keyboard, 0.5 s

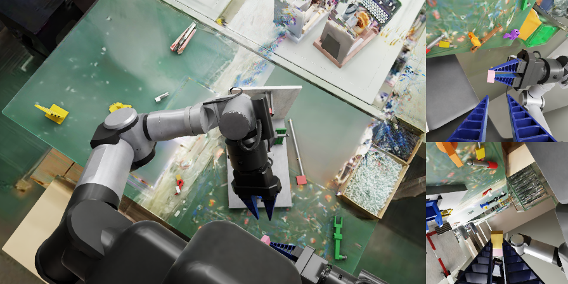R 147 950 -15, -80 39 46, -60 -45 -66, 16. L 128 879 62, 29 65 -71, 86 -50 -11, 31. Camera 1130, 0 96 28, 100 0 0

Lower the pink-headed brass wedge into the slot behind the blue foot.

R> x16 L> a2 f18 s22 i4 e8 l5
